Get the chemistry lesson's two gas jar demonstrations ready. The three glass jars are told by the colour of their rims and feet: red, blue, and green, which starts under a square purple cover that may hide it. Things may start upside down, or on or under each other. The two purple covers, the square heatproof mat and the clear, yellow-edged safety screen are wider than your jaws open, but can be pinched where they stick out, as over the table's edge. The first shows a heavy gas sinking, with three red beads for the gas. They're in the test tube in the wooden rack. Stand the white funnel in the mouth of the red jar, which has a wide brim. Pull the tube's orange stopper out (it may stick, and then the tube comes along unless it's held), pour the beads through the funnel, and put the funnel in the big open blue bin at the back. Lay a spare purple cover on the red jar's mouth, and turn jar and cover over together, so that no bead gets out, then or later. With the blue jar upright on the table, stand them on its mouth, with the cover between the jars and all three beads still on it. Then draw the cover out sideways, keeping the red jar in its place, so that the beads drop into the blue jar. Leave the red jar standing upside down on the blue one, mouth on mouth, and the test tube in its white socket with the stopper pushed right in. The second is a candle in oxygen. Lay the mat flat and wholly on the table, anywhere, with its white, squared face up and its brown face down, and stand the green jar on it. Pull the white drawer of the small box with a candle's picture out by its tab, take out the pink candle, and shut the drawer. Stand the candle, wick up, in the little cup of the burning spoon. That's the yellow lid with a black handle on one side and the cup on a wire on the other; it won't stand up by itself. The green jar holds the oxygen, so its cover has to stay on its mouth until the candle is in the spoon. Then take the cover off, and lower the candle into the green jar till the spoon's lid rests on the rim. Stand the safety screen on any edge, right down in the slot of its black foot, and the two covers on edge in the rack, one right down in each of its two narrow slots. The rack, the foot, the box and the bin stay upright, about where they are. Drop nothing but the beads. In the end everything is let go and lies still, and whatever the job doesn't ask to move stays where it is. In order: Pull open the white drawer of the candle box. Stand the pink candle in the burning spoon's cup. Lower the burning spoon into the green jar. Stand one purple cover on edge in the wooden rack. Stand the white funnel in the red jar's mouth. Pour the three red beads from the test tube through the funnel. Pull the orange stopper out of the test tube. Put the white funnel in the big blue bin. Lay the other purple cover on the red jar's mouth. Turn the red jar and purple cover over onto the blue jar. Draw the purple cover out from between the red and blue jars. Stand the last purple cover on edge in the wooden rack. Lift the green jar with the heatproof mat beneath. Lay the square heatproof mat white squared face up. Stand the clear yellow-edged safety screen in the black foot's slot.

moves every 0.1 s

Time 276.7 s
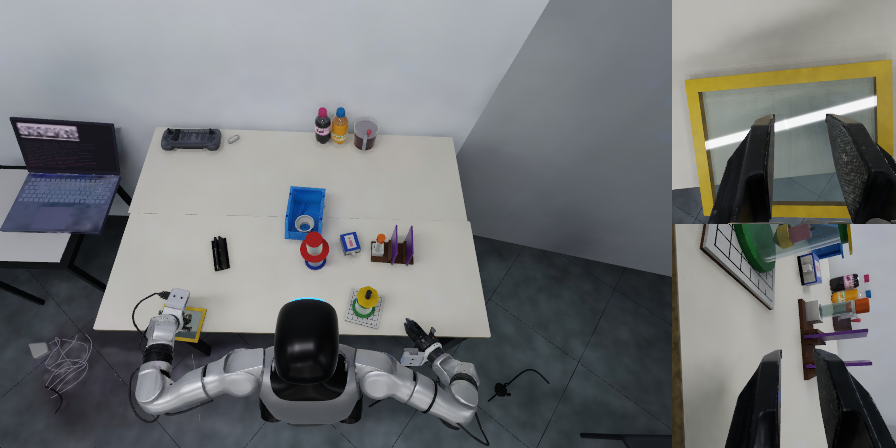C562 R557769313447529580506407537019e570720256 L395780318494589545597517481029e410719260

L506474505524512517500
L506474505523513518500
L507477501521513519500
L508480498519512521500
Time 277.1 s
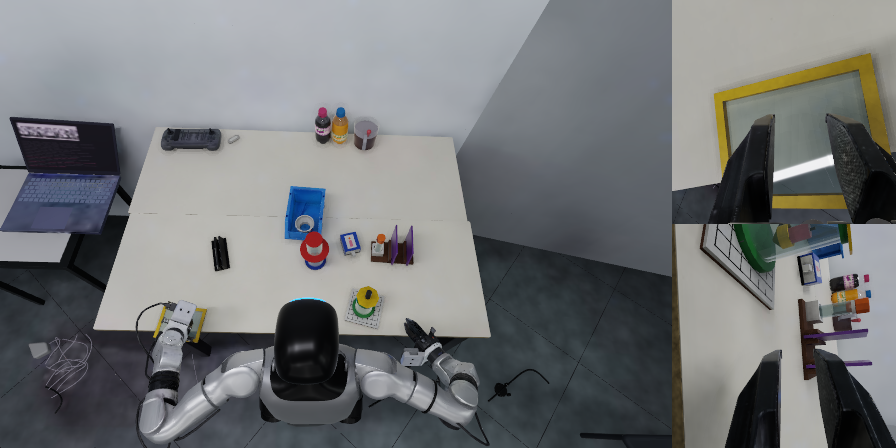C562 R557769313447529580506407537019e570720256 L396775315484575564589539477029e416721247

L508482494518510522500
L510485493515509522500
L512489490513508522500
L512490490511506523500
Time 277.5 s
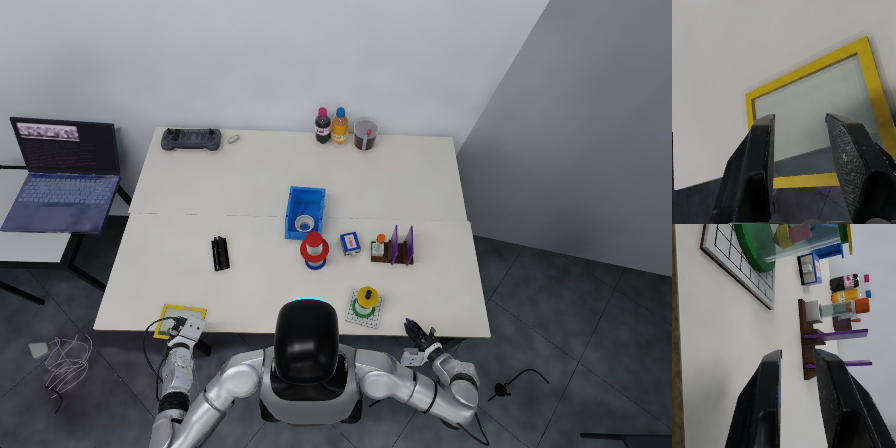C562 R557769313447529580506407537019e570720256 L397772311471558576574564479029e423722238

L513492488509505523500
L513493488508504523500
L513495487508503523500
L513496486507502523500
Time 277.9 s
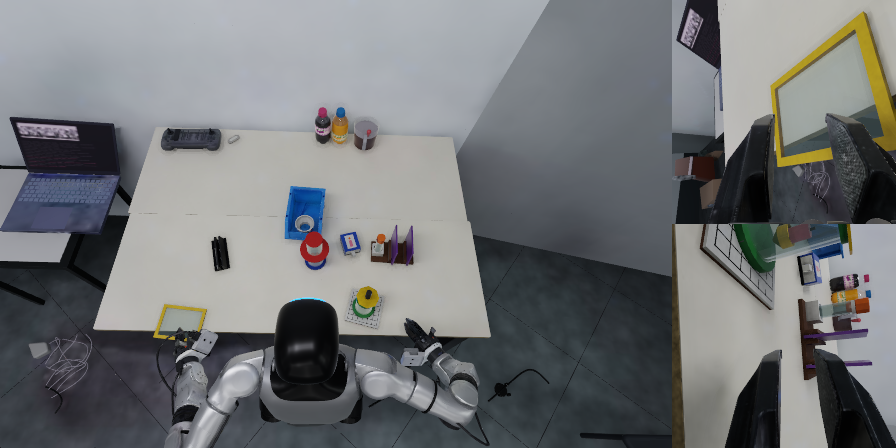C562 R557769313447529580506407537019e570720256 L399771305458541581553583485029e429723233

L514496485507503523500
L513497483506502523500
L513498482506502523500
L513498482505502522500
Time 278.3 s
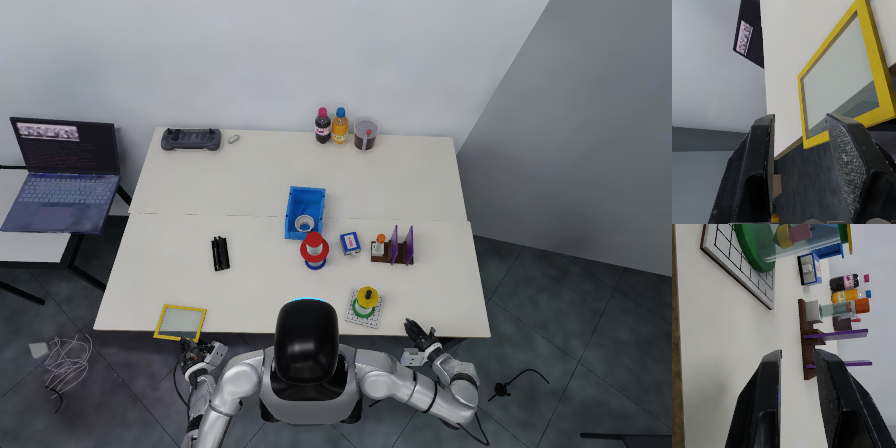C562 R557769313447529580506407537019e570720256 L402770299448521583528596493029e435727231

L513499483505502522500
L512511484505501521500
L512524484505501520500
L510533490502502512500
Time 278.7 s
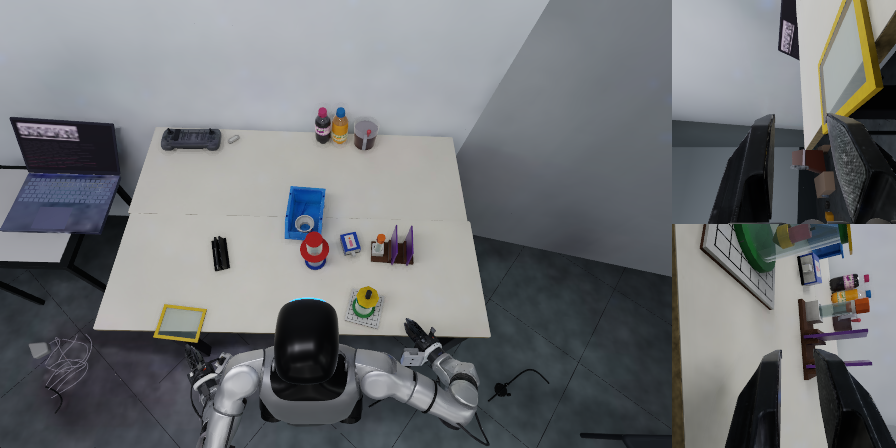C562 R557769313447529580506407537019e570720256 L403774295444501583502600500029e439734232

L507533495499502505500
L504528498
L504523498
L504516498
